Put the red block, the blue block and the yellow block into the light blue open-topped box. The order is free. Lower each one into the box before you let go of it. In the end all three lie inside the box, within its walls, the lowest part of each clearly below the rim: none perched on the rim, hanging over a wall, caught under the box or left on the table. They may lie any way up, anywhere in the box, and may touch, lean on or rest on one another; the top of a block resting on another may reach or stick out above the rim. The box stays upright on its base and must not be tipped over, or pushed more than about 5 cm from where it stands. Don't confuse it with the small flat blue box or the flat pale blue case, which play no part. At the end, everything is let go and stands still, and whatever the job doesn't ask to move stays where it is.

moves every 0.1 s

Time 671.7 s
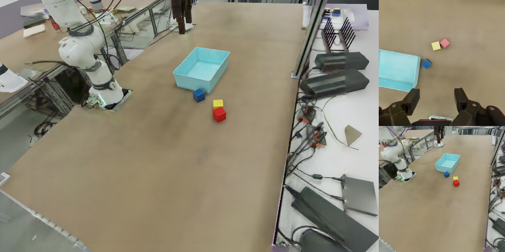C548 R487575436497600503472502404064e376515472

R500513504500498499500
R501526508501496498500
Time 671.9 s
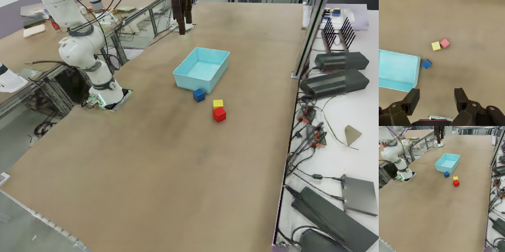C548 R487576436497600503472502404064e376515472

R501549515502490495500
R499565521503485493500
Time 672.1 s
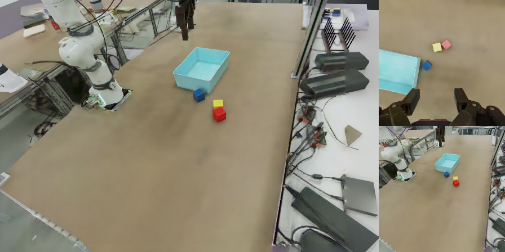C548 R489583438499600503477503403064e376515472

R495579528504479490500
R492585531505476487500
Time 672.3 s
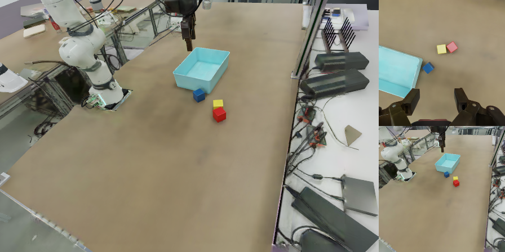C548 R491596441503600505487506401064e374514473

R490586532504473485500
R488586532504471483500
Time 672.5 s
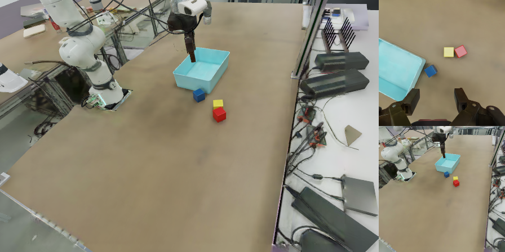C548 R491610445509599509501508400064e373514474

R488585531502470482500
R489584530501470482500
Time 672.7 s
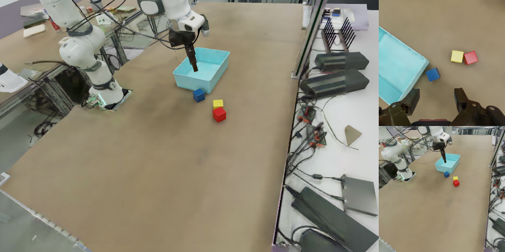C548 R491621449514598511514509401064e372514474

R490583529500472482500
R493584527499474483500
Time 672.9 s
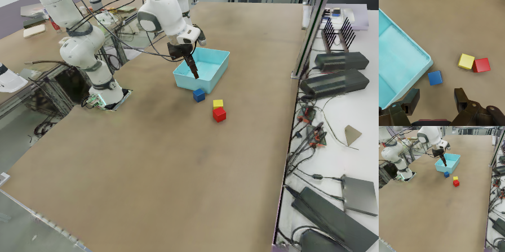C548 R490634454521597515529508405064e373514474

R496580523498478486500
R499577519497482488500
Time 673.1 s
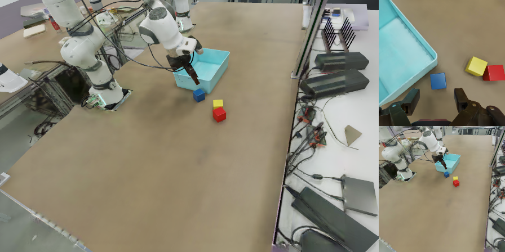C548 R489649460528594518543505410064e379516474

R502562514497488492500
R504548510497492495500
